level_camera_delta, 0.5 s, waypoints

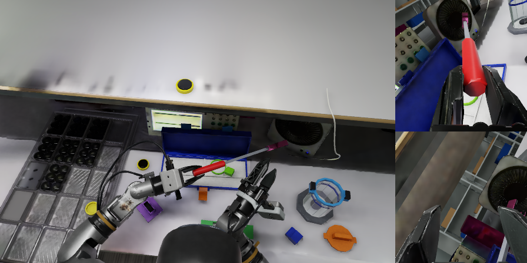R 185 608 322, 59 -28 76, 47 88 -5, 55. L 11 675 343, 91 10 40, 32 42 -85, 18. Camera 820, 1 82 58, 100 -1 0

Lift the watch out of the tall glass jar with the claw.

R470501497501480433501 L489551476563480513482
